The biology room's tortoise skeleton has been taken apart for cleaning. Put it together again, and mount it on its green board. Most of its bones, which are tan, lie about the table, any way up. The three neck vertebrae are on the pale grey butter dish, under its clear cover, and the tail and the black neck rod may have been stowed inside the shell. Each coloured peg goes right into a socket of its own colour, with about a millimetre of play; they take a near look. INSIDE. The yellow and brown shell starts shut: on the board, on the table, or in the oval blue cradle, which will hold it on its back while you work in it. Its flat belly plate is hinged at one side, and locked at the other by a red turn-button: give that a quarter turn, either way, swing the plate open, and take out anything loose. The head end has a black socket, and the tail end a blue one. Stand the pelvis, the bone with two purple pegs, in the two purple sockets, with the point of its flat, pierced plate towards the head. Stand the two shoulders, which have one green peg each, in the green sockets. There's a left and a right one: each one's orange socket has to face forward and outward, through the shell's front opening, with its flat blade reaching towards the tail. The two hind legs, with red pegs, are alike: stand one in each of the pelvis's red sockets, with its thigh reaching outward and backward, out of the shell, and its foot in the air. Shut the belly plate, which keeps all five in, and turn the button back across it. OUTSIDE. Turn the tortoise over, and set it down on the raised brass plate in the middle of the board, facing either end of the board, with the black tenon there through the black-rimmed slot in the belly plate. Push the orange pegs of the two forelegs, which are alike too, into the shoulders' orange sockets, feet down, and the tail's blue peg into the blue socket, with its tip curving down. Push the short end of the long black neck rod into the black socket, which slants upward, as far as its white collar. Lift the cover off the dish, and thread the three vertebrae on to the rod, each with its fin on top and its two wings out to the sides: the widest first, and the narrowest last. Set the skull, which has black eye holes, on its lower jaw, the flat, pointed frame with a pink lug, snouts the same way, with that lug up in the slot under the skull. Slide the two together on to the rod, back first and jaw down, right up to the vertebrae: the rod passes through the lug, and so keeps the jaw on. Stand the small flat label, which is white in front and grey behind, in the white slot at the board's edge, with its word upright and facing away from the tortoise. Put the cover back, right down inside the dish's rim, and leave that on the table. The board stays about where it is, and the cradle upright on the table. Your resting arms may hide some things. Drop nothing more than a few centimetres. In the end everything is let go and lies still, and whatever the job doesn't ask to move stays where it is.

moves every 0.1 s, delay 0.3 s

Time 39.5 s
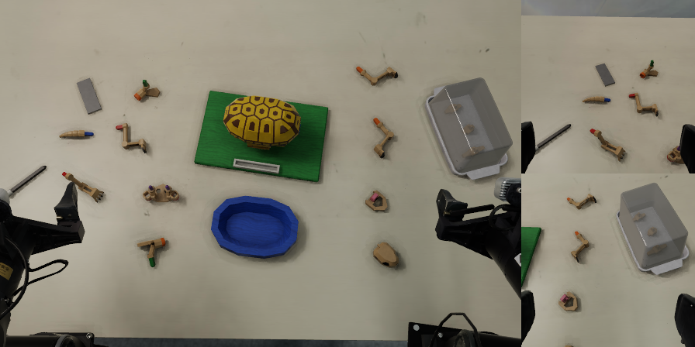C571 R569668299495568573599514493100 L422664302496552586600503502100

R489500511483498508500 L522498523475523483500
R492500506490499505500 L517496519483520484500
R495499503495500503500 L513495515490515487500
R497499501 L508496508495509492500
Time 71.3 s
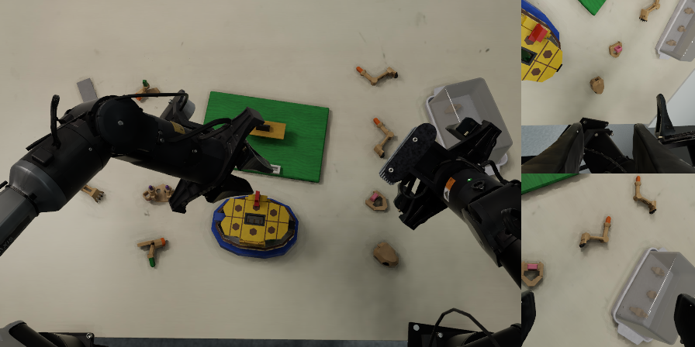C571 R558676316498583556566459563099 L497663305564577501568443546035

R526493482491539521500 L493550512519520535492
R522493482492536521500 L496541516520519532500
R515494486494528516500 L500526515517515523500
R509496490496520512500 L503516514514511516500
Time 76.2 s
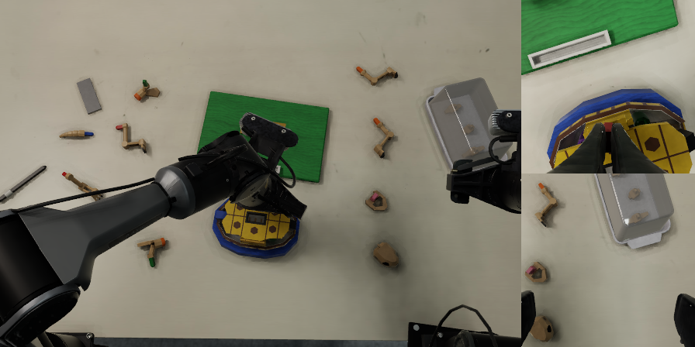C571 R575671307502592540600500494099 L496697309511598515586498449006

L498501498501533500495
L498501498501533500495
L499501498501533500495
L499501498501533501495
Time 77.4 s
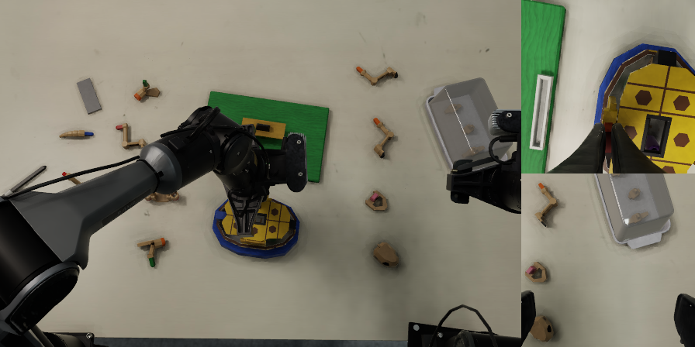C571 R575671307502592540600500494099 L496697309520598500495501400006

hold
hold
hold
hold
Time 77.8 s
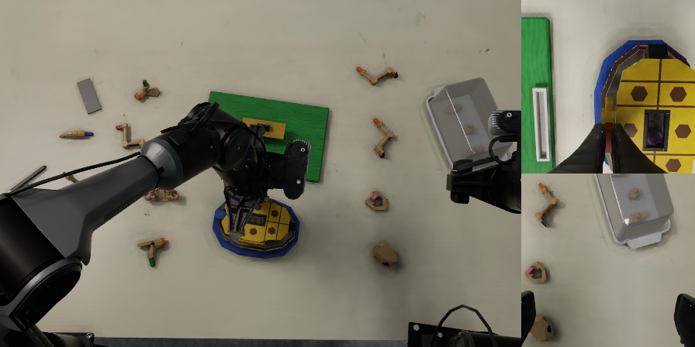C571 R575671307502592540600500494099 L496697308521598498482501402006

hold
hold
hold
hold
hold
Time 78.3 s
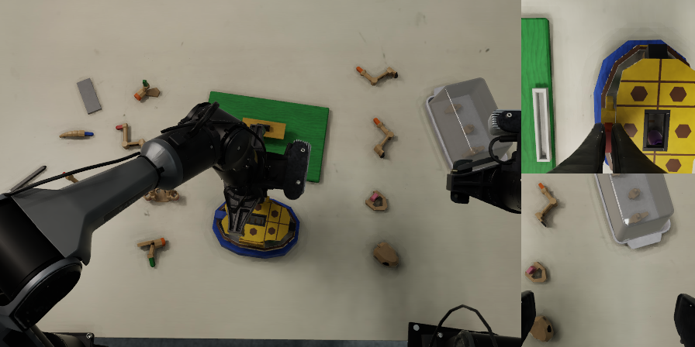C571 R575671307502592540600500494099 L496697308521598497481501402006

L499501501500500501514
L499501501500500500513
L499500500500500500510
L502495500
L503493501
L503493500
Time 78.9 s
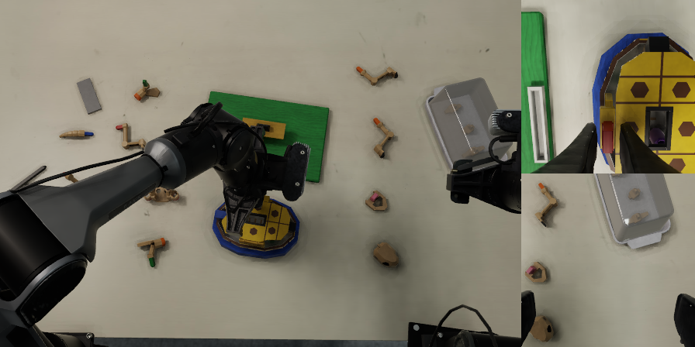C571 R575671307502592540600500494099 L495699309519598497480501402017

L502485501
L500478501
L499474501
L498474501
L499482501
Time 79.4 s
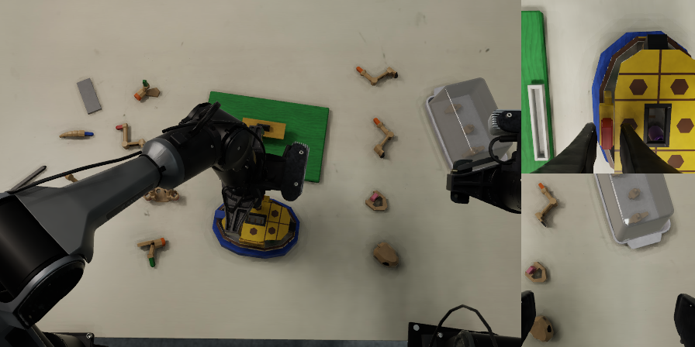C571 R575671307502592540600500494099 L495698308519598497479501402017

L499489501
L500494502
L500496503
L500496503
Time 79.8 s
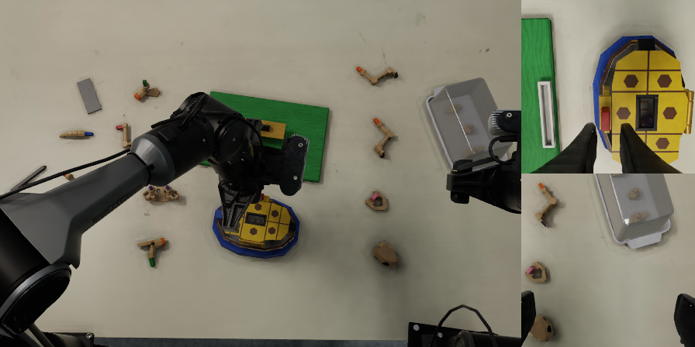C571 R575671307502592540600500494099 L495692308520598496479501402017

L500496503
L500497502
L500498501
hold
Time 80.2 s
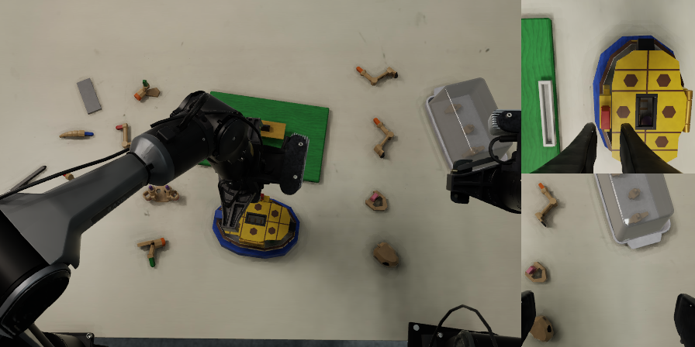C571 R575671307502592540600500494099 L494691308520598496480501402017

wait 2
R495503501498503504500 L495498503500496500500
R490506503497506508500 L489495506501493499500
R478514505492514516486 L474489512501483499500
R467521507488521524486 L460486516501475499500
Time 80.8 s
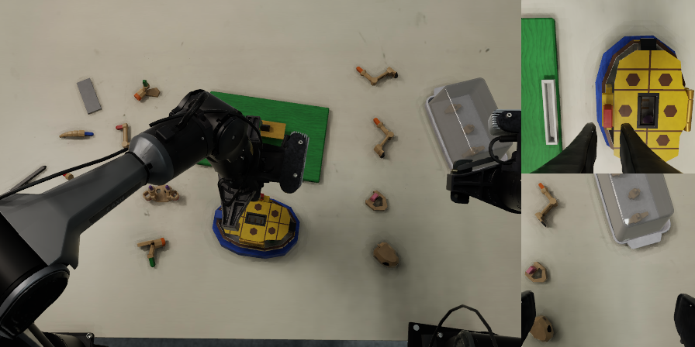C571 R575671307502592540600501494099 L494690309520598497480501402017

R459526507483527528492 L445482519501465498500
R455527507480530530500 L436480519502459498500
R454525505477532528500 L431481514502456497500
R454524504475533527500 L430482510502455497500
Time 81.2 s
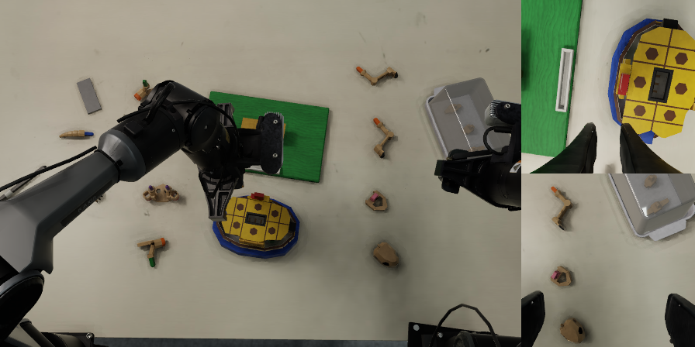C571 R568675309492594534596516479086 L486685313521598503500503400017

R454523502473534525487 L431485504503454496500
R454523501472534523487 L432486500504454495500
R455522500470534521493 L434489494504454495500
R456522500469534519500 L436490491505455495500
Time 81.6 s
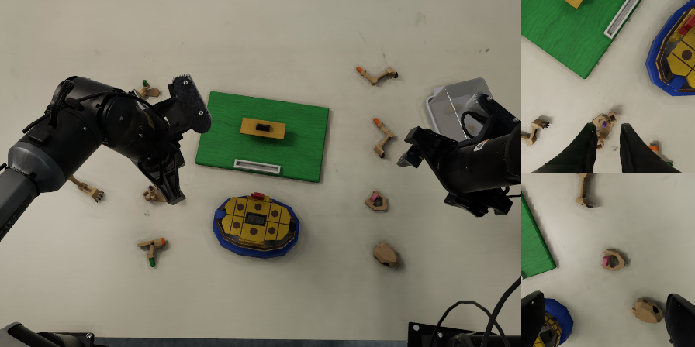C571 R554682311472594518574533442083 L463678317519597515548504412017

R457521499467534517500 L439493486506455494500
R458520498466534515500 L442494483506455494500
R459520497464533513487 L450497482506460494500
R460520496463533512487 L458499483506464495500
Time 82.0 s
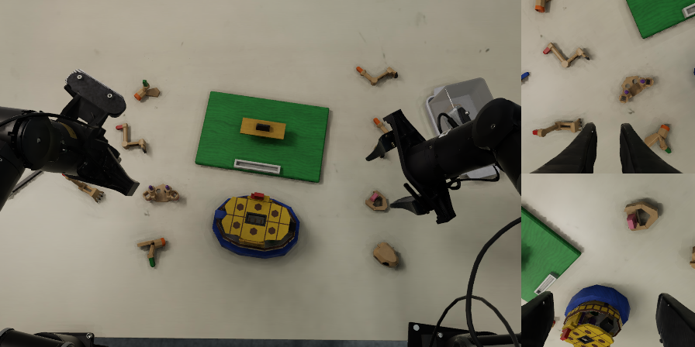C571 R542688312457590506544526414073 L443673315514596526582504443017

R461521496462532510493 L471501487505475497500
R461521495462532509500 L480501492504482498500
R464520495463530507500 L490502498503491499500
R467519495464528506500 L495502501502496500500
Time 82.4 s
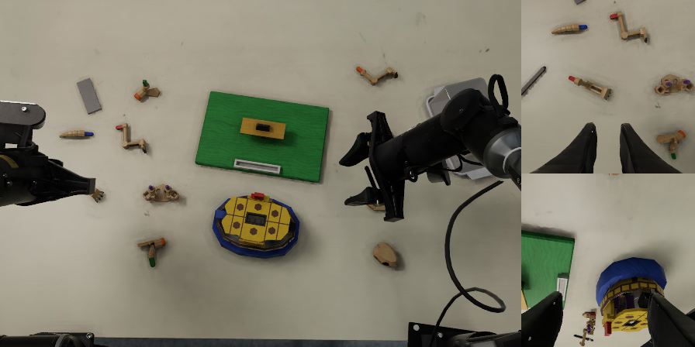C571 R528695313442581492502492400061 L425671308503593537600500491017

R475514495472521504500 L498502503
R482510494479515503500 L499502503
R489506494487508501500 L499502503
R494504494491503501500 L499502503
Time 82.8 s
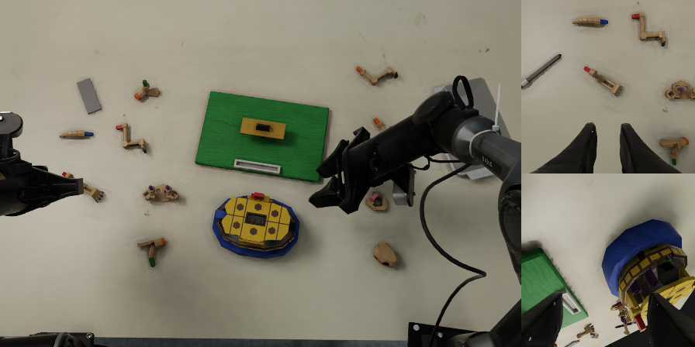C571 R517701313433573485473457414061 L422671306500592539600498503017

R496503494494501501500 L500502502
R497503494495500501500 L500501501
R497503493495500500500
R497503493495500500500
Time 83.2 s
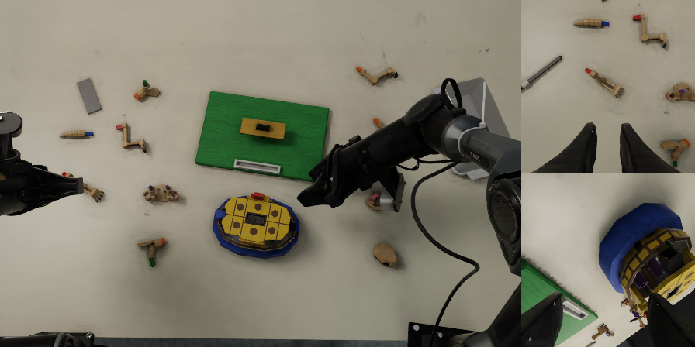C571 R514702313430570484465448422061 L421671307500592539600499503017

R498502495496500500500
R499501496
R500501498
hold
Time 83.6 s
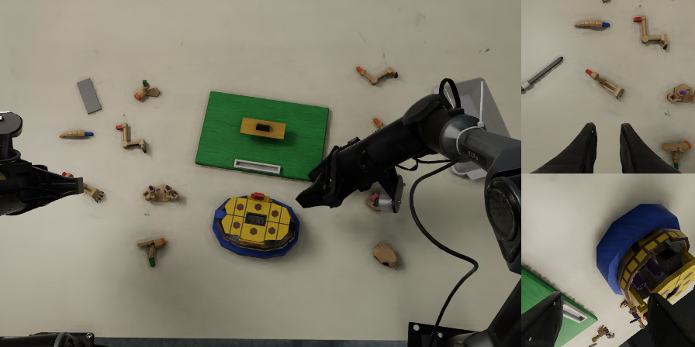C571 R514703312430569482465445424061 L421671307500592540600499503017

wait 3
R495505498
R491510496
R488513495
R487515496
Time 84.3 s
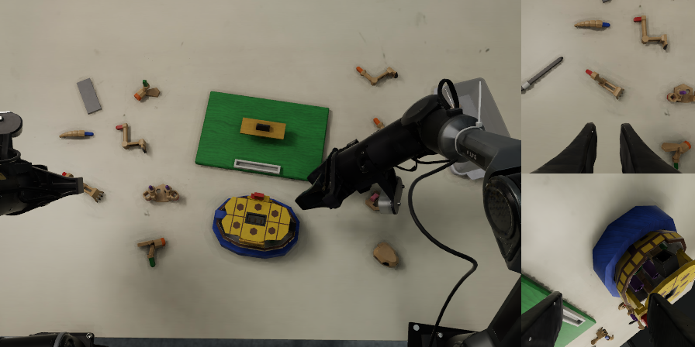C571 R514703312430569481465444425061 L421671307500592540600499503017

R489514497
R491513498
R495509498
R497506498
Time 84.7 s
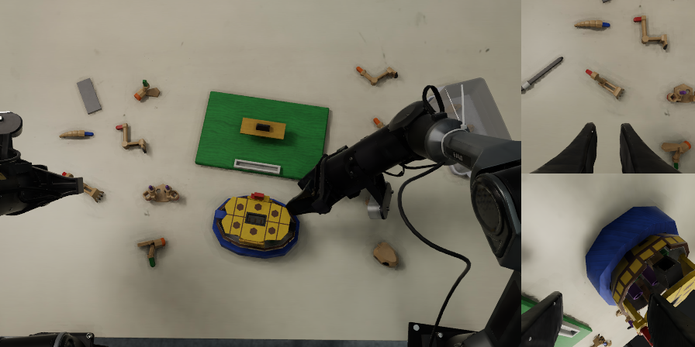C571 R510706310430569480466443425061 L421671307500592540600499503017

R499503497
R499502497
R500496497
R500490497
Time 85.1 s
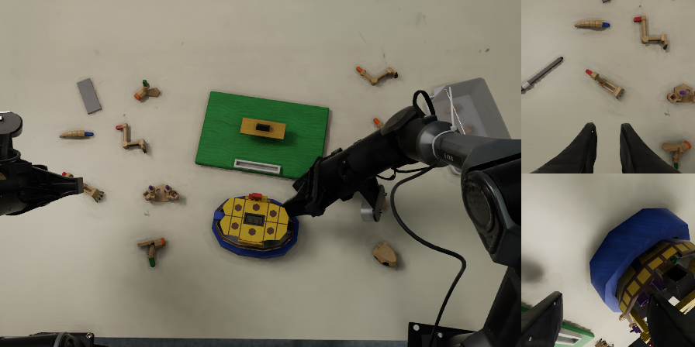C571 R508709310430569481465444425061 L421671307500592540600499503017

R500483496
R499476495
R499474492
R499474490
R499475487
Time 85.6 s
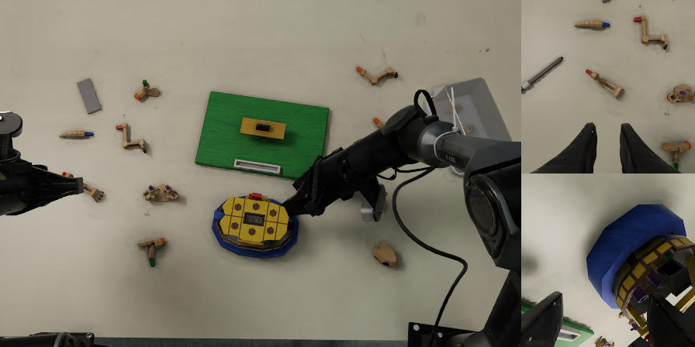C571 R508706310430569481464444425061 L421671307500592540600499503017

R499477484
R499480481
R499483480
R499486478
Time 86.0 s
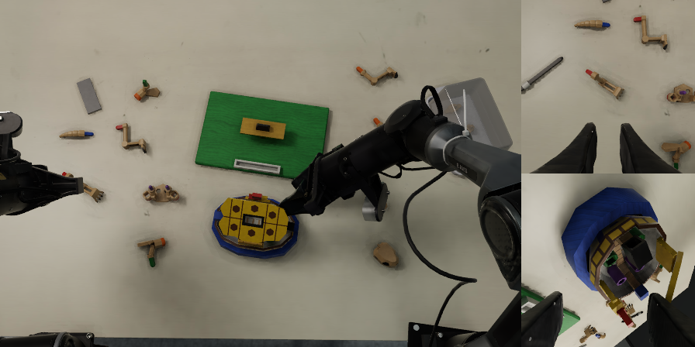C571 R507699308430569481465444425061 L421671307500592540600499503017

R498488477
R498491476
R497494477
R497498479
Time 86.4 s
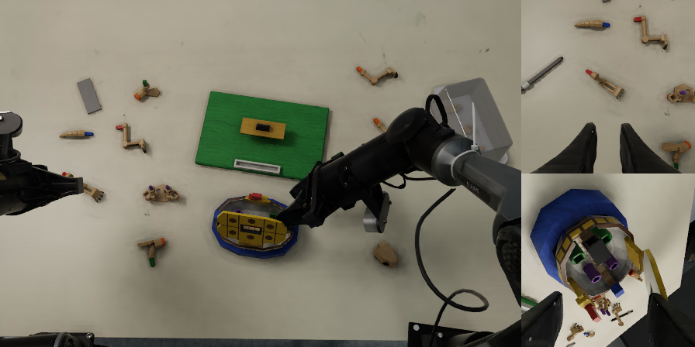C571 R506694302430569481465444425061 L421671307500592540600499503017

R497500480
R497502483
R498503486
R499502493
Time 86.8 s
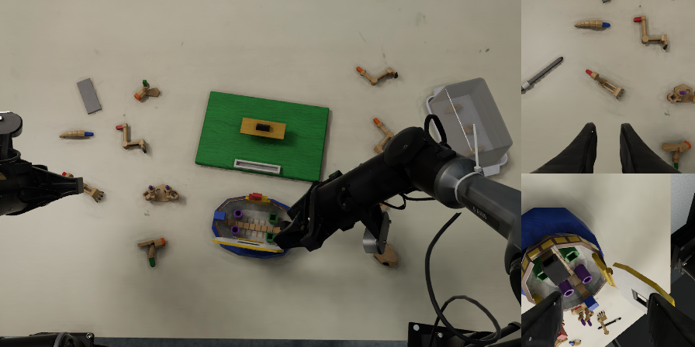C571 R505692293431569479466443425061 L421671307500592540600499503017

hold
R504495503
R507492505
R513486506
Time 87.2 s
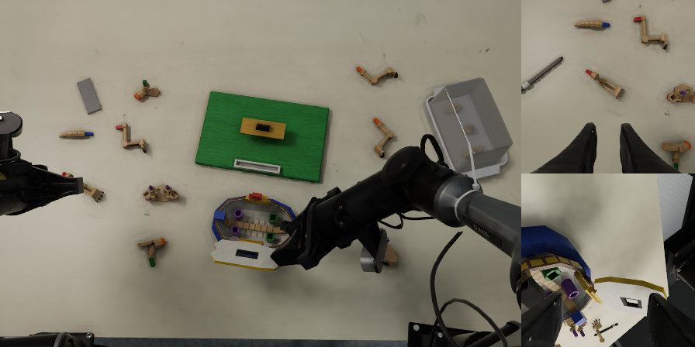C571 R504694288431569479465443426061 L421671307500592540600499503018

R519481507
R518482507
R514484506
R508490504
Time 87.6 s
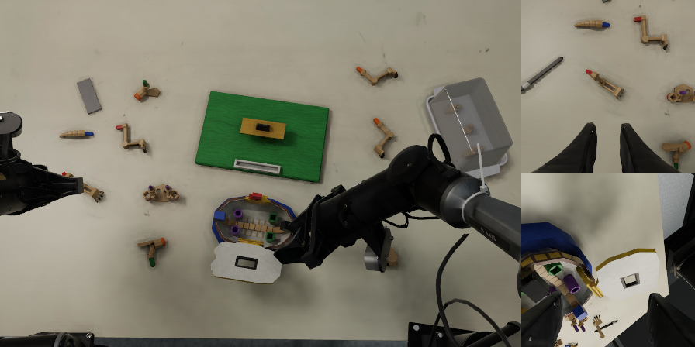C571 R506691289431569480465443425061 L421671307500592540600499503018

R504493503
R502496503
R502496504
R502496504
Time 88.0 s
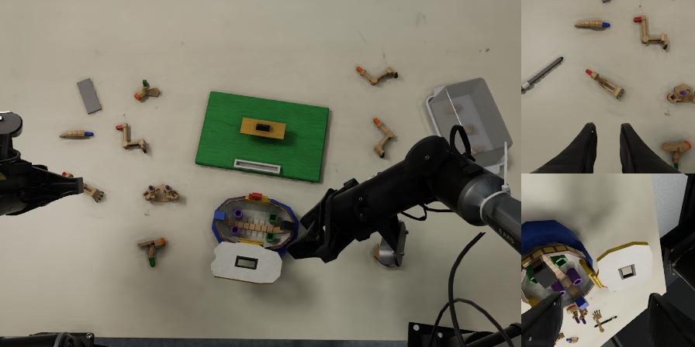C571 R509688290431569479466443425061 L421671307500592540600499503018

R502496504
R502497503
R501498502
hold
hold
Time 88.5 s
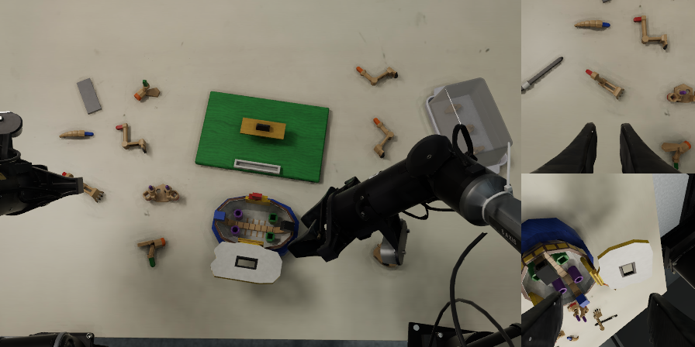C571 R510687290431569480466444425061 L421671307500592540600499503018

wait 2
R504500501504497500500 L504505500499504501500
R508499503509494500500 L507510499498508503500
R517499507520485498500 L517521496497519508500
R525499509529478497500 L525531494495528512500
R531499512535473495500 L531538491495537516500
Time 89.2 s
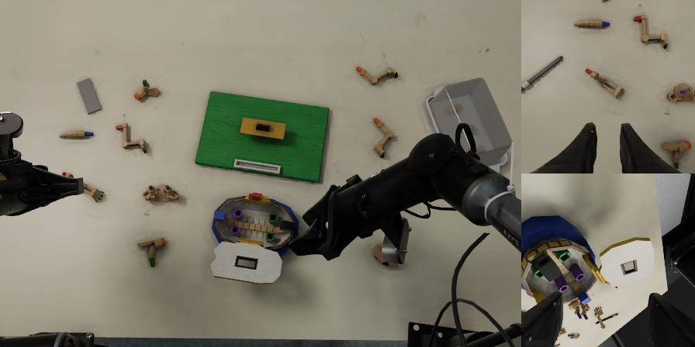C571 R510687291431570481466445423061 L422672307500592539600499502018

R534498514537470493500 L532540488495541517500
R536498515537469491500 L532540485496544518500
R538498516537468489500 L531539482497545517500
R540497516536468487500 L529536480498545516500
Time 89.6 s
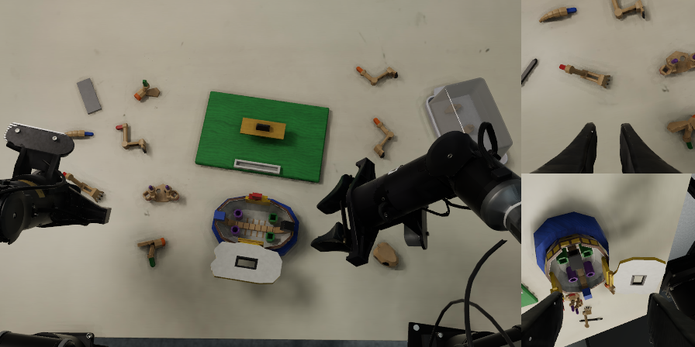C571 R518686294436576488484471405061 L429681303499594535595511472018

R541496517536467485500 L527534478498545515500
R542495518534467483500 L522530477499542514500
R543494518533466482500 L519527477499540512500
R545492517531466480500 L513520483500530509500
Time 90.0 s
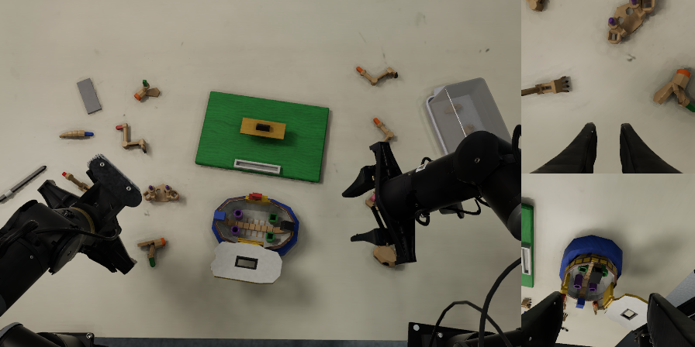C571 R530684298447585498518509402061 L439694296498595531567524430018

R546490517531466478500 L510514488500522506500
R548487516529466475500 L506507494500512503500
R549486515527465473500 L503504497499506502500
R550483514524465471500 L502503498499503501500
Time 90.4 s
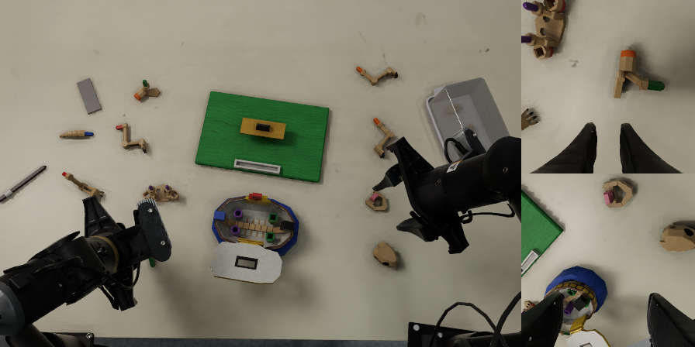C571 R544682301462592511555532423061 L444702290499595531531530410018

R550482513522465469500 L501502499
R547481510519469470500 L501502499
R543481509516472471500 L501502499
R532484508512479477500 L501502499
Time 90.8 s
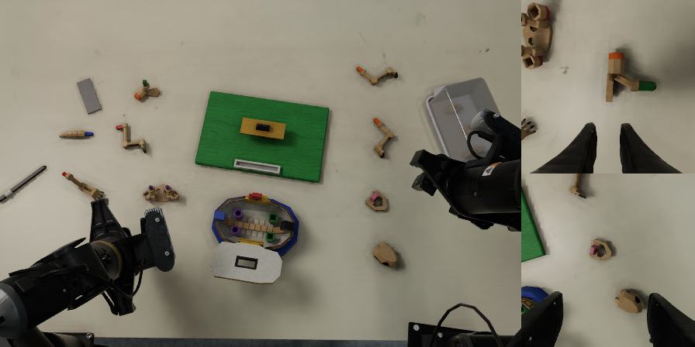C571 R560678304480595525586529458061 L444703289499595531525530408018

R523487507509484483500
R513491507506491490500
R507494507504495495500
R503496507504497497500
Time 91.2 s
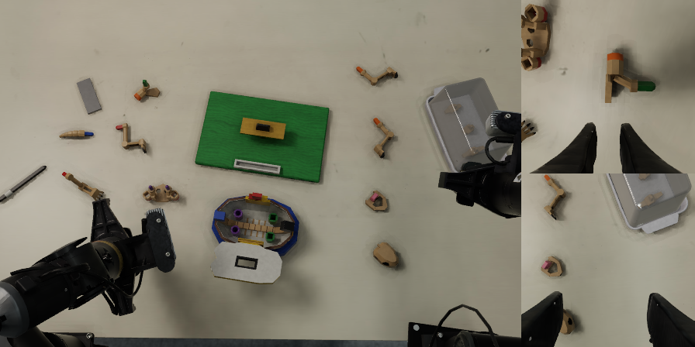C571 R572673305498594535599507487061 L445703289499595531523530408018

R502496507504497498500
R501497506503498498500
R501497506503498498500
R501498505503499499500
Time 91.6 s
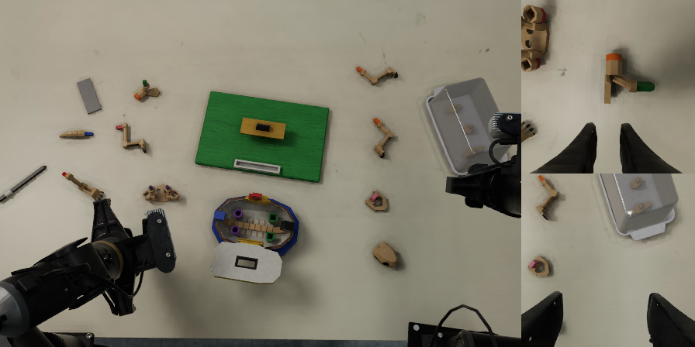C571 R575672305500593537600503492061 L445703289499595531523530407018

R500498504
R499499502
hold
hold
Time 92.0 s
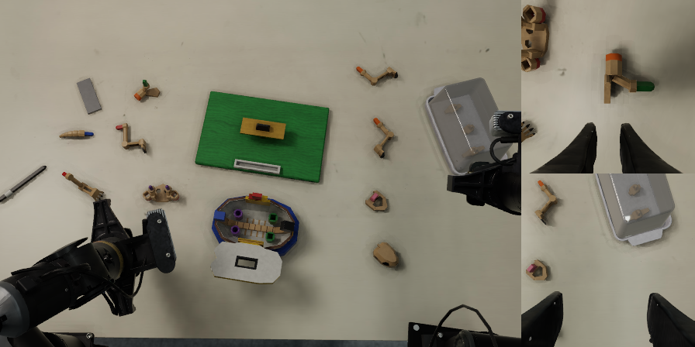C571 R575672306501592538600501493061 L445703289499595531523530407018

hold
L500507502
L500514505
L501522509
L500527512
L500525512
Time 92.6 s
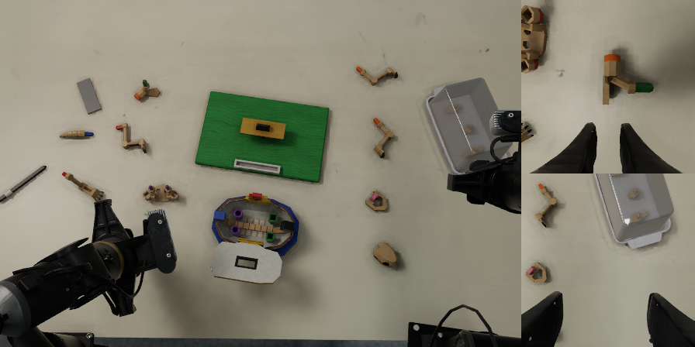C571 R575671307501592540600501494061 L445704289499595530522529407018

L500521510
L500512507
L500506505
L499501503
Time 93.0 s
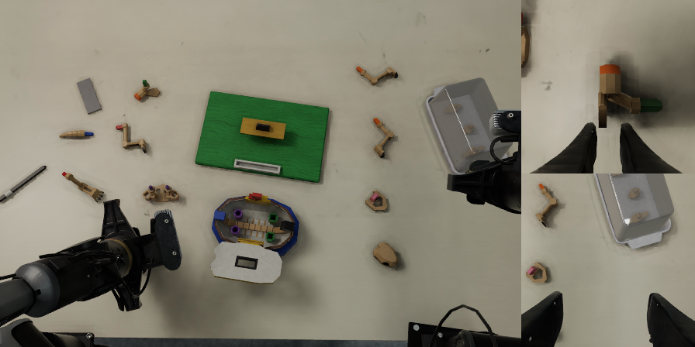C571 R575671307501592540600501494061 L445713291499595530521529407018

L499500502
L498500501501498500482
L498500501501498500482
L498500501501499500494
